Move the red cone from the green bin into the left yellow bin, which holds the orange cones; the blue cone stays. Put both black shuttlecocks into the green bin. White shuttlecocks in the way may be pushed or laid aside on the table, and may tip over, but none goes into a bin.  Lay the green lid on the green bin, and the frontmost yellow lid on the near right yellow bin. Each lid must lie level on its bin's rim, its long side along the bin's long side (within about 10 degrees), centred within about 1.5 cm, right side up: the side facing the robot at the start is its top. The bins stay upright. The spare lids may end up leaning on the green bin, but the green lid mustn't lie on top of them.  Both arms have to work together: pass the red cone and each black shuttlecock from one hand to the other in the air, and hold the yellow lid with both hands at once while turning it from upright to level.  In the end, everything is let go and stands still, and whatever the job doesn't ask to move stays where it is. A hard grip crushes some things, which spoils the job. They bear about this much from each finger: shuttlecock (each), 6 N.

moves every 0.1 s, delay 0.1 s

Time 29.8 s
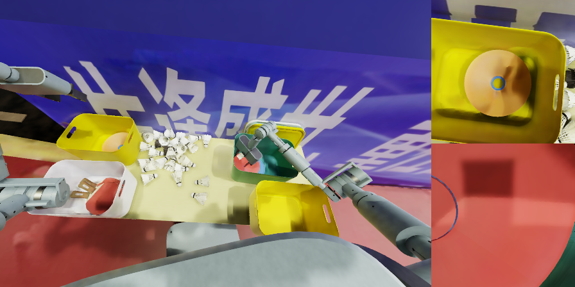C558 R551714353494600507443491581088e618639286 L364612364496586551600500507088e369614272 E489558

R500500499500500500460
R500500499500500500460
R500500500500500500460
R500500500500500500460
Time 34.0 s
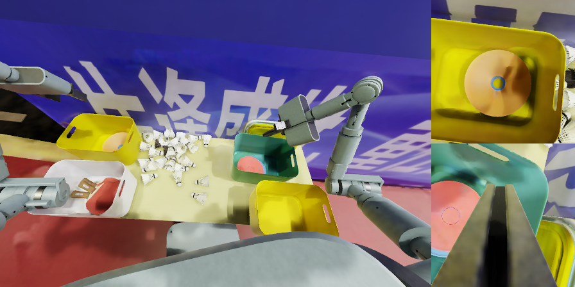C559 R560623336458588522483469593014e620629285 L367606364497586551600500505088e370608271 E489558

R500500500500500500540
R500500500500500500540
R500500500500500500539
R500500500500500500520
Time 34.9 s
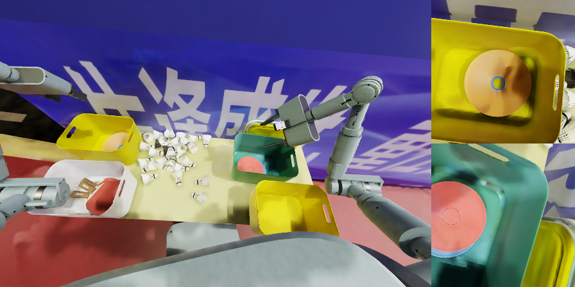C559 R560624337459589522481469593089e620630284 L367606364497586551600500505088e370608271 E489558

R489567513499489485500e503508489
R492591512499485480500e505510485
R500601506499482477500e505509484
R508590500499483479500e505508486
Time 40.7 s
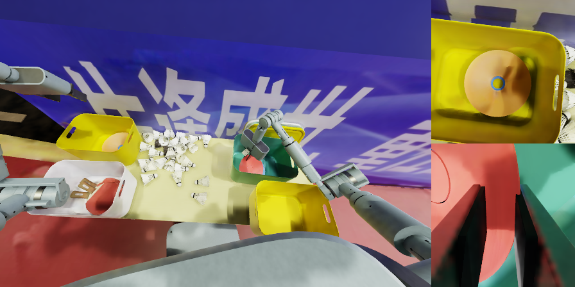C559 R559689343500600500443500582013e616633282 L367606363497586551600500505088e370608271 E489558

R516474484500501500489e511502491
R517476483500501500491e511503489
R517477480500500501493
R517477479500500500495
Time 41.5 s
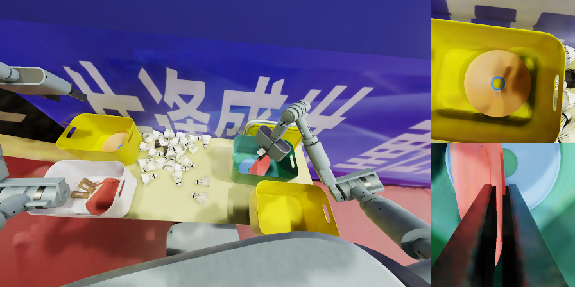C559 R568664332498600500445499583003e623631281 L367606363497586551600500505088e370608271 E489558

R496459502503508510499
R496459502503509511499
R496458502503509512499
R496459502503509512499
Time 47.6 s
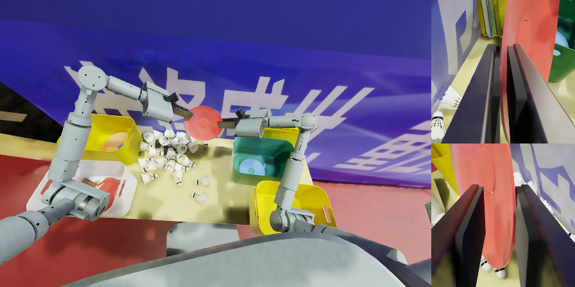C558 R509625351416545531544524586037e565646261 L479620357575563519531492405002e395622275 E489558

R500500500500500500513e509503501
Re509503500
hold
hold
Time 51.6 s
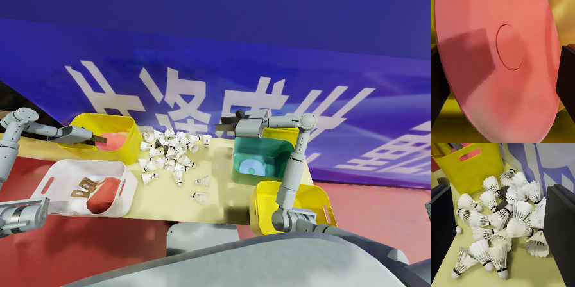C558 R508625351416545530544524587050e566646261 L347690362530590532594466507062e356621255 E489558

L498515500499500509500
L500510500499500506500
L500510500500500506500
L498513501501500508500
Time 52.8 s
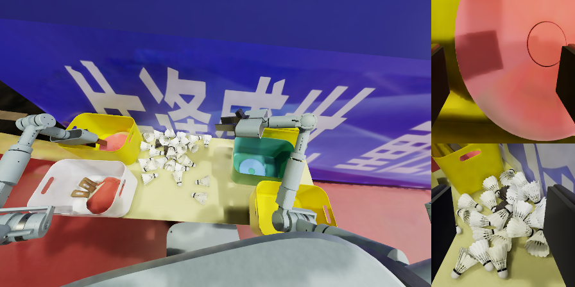C559 R511619347416545531545524586050e568641257 L347685361516594531598482506062e358618252 E489558

L512457501
L518458501
L522462501
L524465501
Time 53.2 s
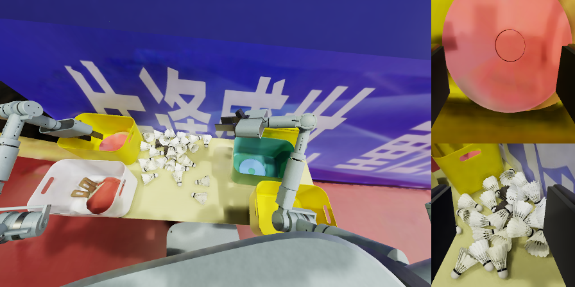C559 R511619347416545531545524586050e568641257 L353667361516594531598481506062e358617253 E489558

L526469501
L527471501
L528474500
L528476501
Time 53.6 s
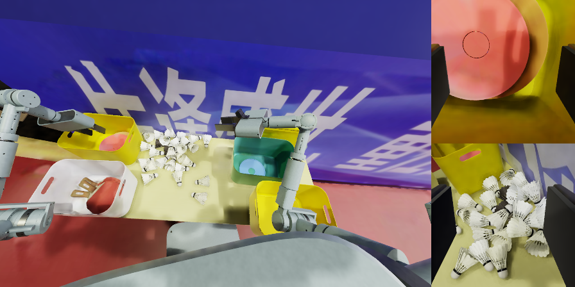C559 R511619347416545531545524586050e568641257 L364655360516594531598481506062e360617256 E489558

L517486501
L505496501
hold
hold
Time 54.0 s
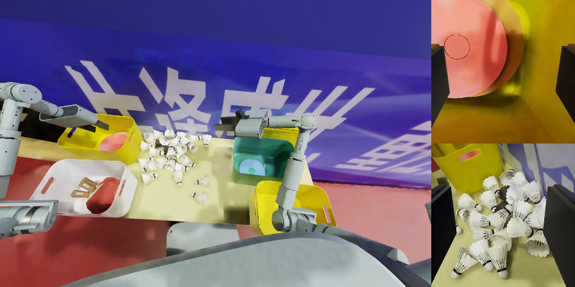C559 R511619347416545531545524586050e568641257 L369651361516593532598481505062e362616257 E489558

Le500500500
L503501501499498499500e501500502
L507502502498495498500e503499504
L511502504498493498500e504499506
L514502505497491497500e506498507
L517503506496489496500e507497509
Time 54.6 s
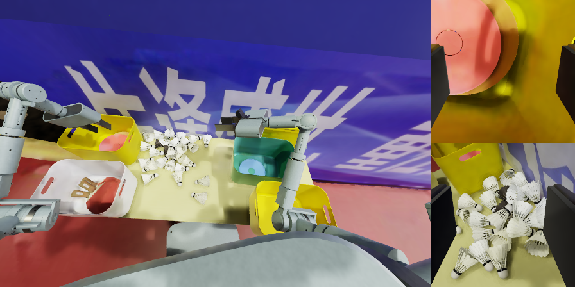C559 R511619347416545531545524586050e568641257 L373652362516594531596478517062e363616259 E489558

L519502507496487496500e508496511
L521502507495485496500e509496511
L523502507495484496500e511495513
L524502508495484497500e511495513
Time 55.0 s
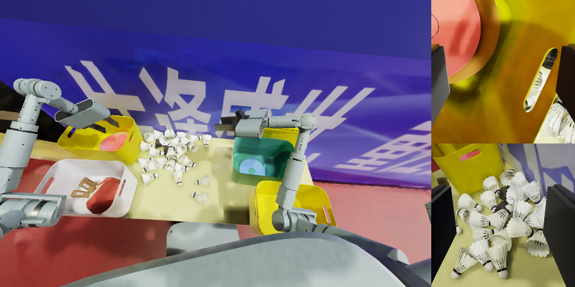C559 R511619347416545531545524586050e568641257 L381653365516595527588474540062e367614264 E489558

L526502508494483497500e512494514
L526501508495481497500e513494514
L527500508495481497500e513494513
L526500507495481497500e513493514
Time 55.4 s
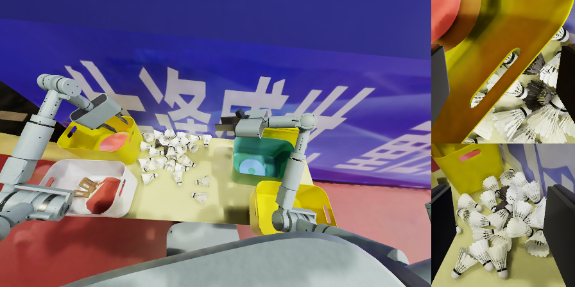C559 R511619347416545531545524586050e568641257 L392654367513596523572474565062e372612269 E489558

L526499507496481498500e513493513
L525499507496481498500e513492513
L525498507496481499500e514492513
L523497506497482500500e513492513
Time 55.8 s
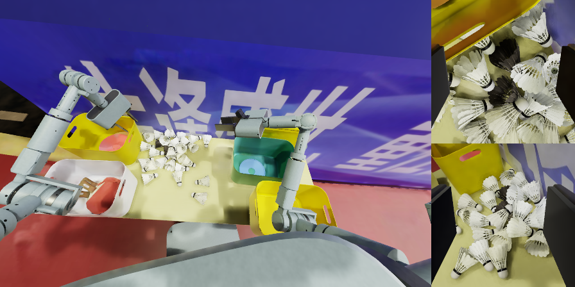C559 R511619347416545531545524586050e568641257 L403653370510597520548478585062e378609274 E489558

L522497506498483499500e512492511
L520497505498483499500e512492510
L518497505498484500500e512492510
L516497504499486501500e511493509
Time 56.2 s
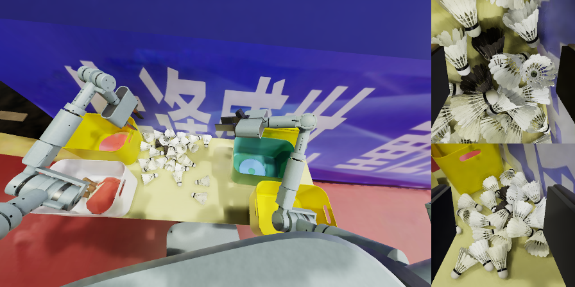C559 R511619347416545531545524586050e568641257 L411652372506598519524480595062e382605279 E489558

L514497504499488501500e509494507
L512497503499490500500e507494506
L510497503500492500500e506496505
L507498502500494500500e504498503
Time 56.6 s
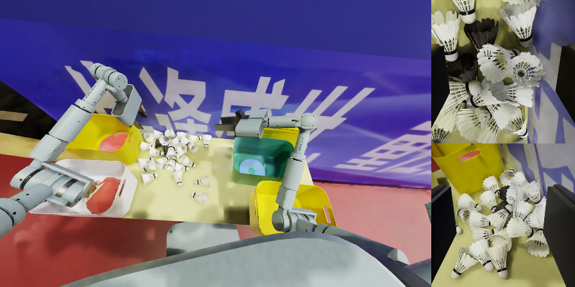C559 R511619347416545531545524586050e568641257 L416651373502598518508481598062e386603281 E489558

L504499501500497500500e502498502
Le500499501
hold
hold
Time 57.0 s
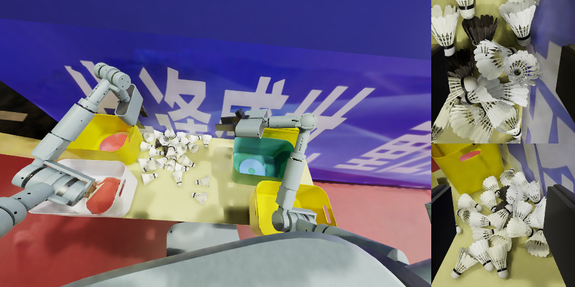C559 R511619347416545531545524586050e568641257 L417651373502598518506482598062e387603282 E489558

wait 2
L501511502e502503499
L502538507e505508496
L502568508e510514493
L500585503e512518490
L499579497e511517491
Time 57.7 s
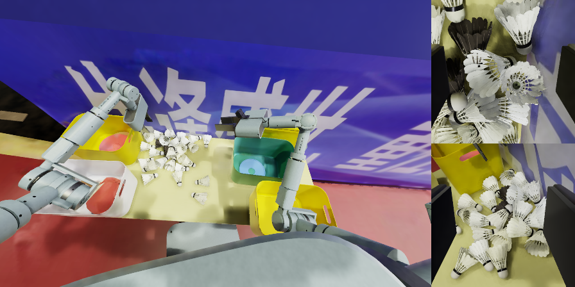C559 R511619347416545531545524586050e568641257 L417674377502598520505480598062e389606280 E489558

L498554495e508511493
L499523496e504505497
L500504499
hold
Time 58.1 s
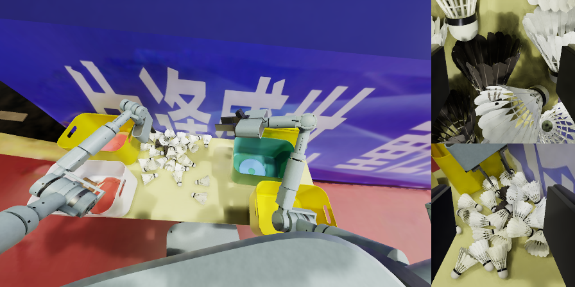C559 R511619347416545531545524586050e568641257 L417690375501598517505483598062e392610278 E489558

hold
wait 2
L502512501500499500500e505501500
L506538501500497500500e514502501
L508556497500496500500e521503502
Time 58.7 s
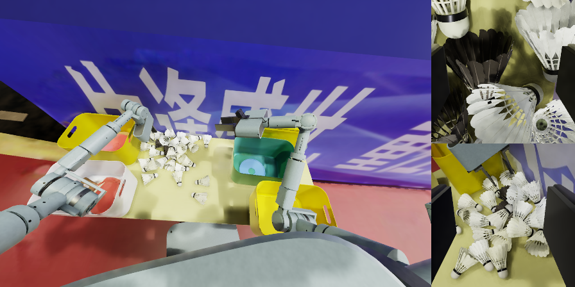C559 R511619347416545531545524586050e568641257 L418695378501598520504480598062e394610278 E489558

L506547493499497500500e518502501
L503522495e509500501
L501504499
hold
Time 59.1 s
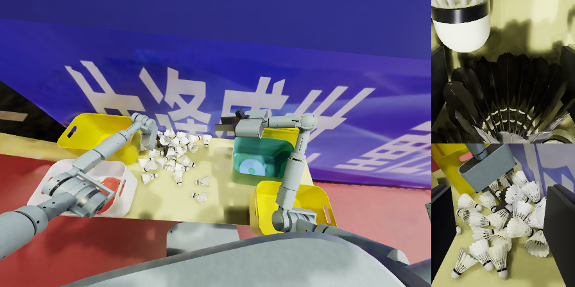C559 R511619347416545531545524586050e568641257 L419708374500598517501483598062e399611278 E489558

hold
hold
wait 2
L500500500500500500488
L501500500500500500488
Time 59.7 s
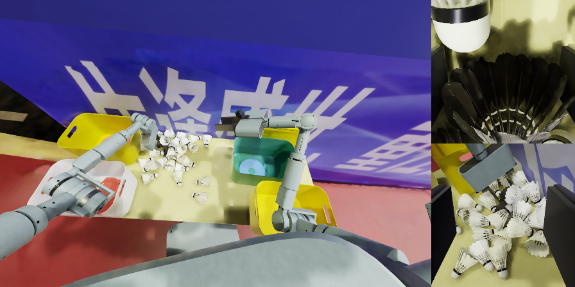C559 R511619347416545531545524586050e568641257 L419708374500598517501483598054e399611278 E489558

L500500500500500500495
hold
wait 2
L500498500
L500495500
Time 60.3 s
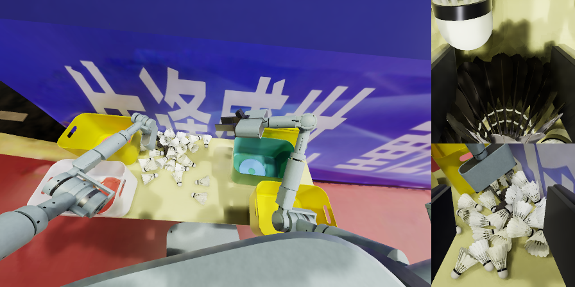C559 R511619347416545531545524586050e568641257 L420708375501598518501482598051e399611278 E489558

L500489500
L498484500
L499477500501500498500
L499472500501501497500
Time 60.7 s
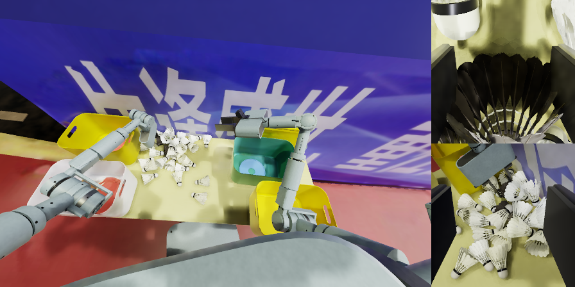C559 R511619347416545531545524586050e568641257 L419700376501598519502481598051e396611278 E489558

L499469500501501496500
L501465501502501496500
L509464498502501495500
L517464494502502495500
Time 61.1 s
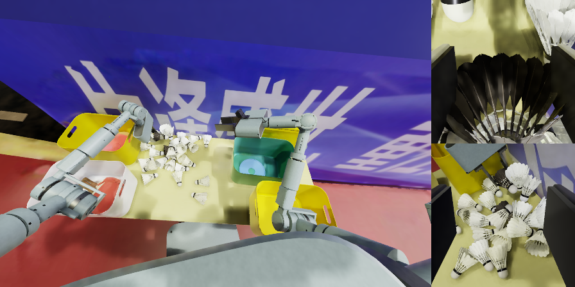C559 R511619347416545531545524586050e568641257 L421685375508598520502479598051e391613275 E489558

L528464491502502495500
L536465488501502494500
L539465487501502494500
L539464487502502495500
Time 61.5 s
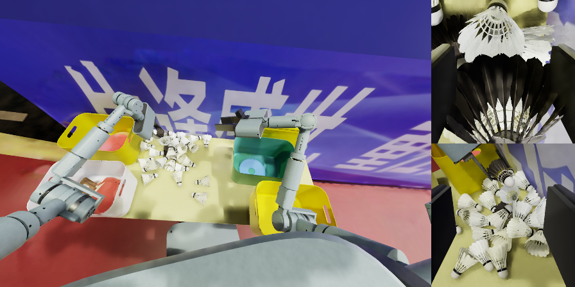C559 R511619347416545531545524586050e568641257 L433670370516596522502478597051e392615274 E489558

L540463487502502495500
L540463487502502494500
L540463487502502494500
L540464487502502494500
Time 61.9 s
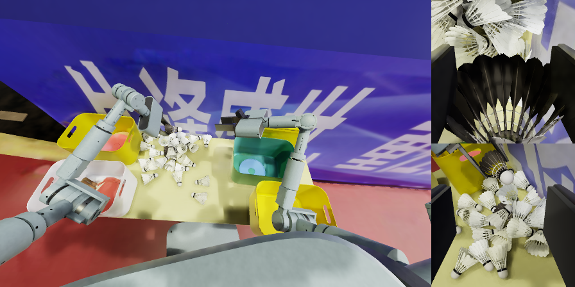C559 R511619347416545531545524586050e568641257 L450654364524594524503475597051e397616274 E489558

L541464487502502494500
L540464487501502495500e508492508
L541463487501502495500e506489510
L539462488502503495500
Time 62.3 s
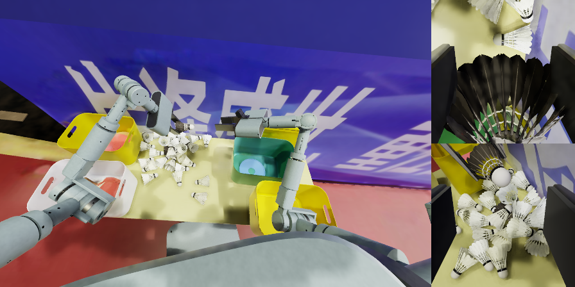C559 R511619347416545531545524586050e568641257 L467640358532591524503473596051e403614276 E489558

L536465488502502495500
L535467489502502495500
L526476492502502496500e501490508
L516485495e493490508
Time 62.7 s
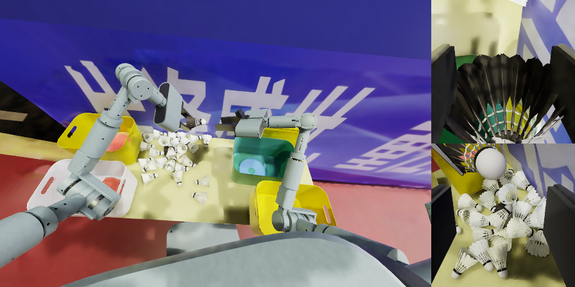C559 R511619347416545531545524586051e568641257 L482626352540588525504471596051e407611279 E489558

L505494498
L501498500
hold
hold
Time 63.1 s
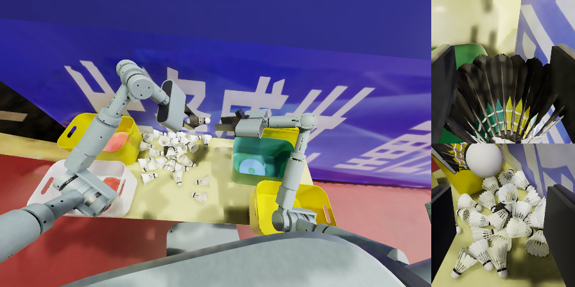C559 R511619347416545531545524586051e568641257 L482625352540588526504470595051e406609280 E489558

R499501500501499500500e500500501
R497501501504496500500e501500502
R495502501508492500500e501499504
R493503502511489500500e500499505
R492503502513488500500e500498507
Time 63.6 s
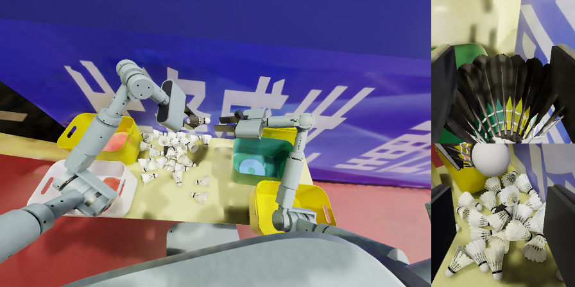C559 R509620347413542527536515592051e568640258 L482625352540588526504470595051e406609280 E489558

R491502503515487501500e501498507
R491502503516486502500e501498508
R491502503516487502500e501498508
R492501503516488502500e501498507
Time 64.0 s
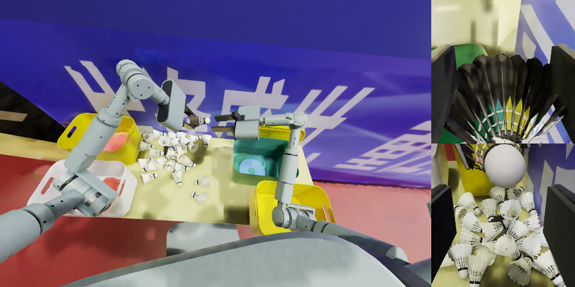C559 R505621348408535518517492598051e568640261 L482625352540588526504470595051e406609280 E489558

R493501503515490503500e500498506
R495500503512492503500e500499505
R496500502509494503500e501499504
R498500501506496502500e500499502
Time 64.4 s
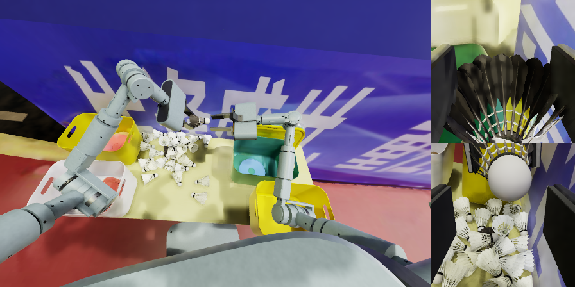C559 R503621349405529513505474596051e568639263 L482625352540588526504470595051e406609280 E489558

Re500500501
hold
hold
hold
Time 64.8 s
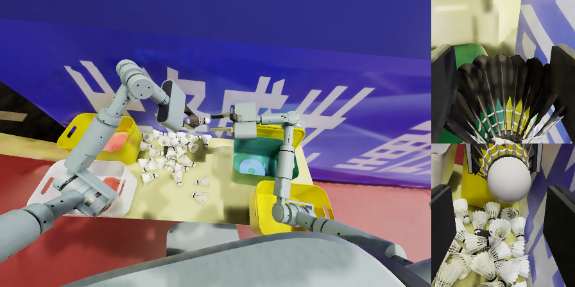C559 R503621350405528512504472596051e568639263 L482625352540588526504470595051e406609280 E489558

hold
R491499502e496499500
R476498505e488496502
R474498504e487495502
R486498501e493498500
R497500500
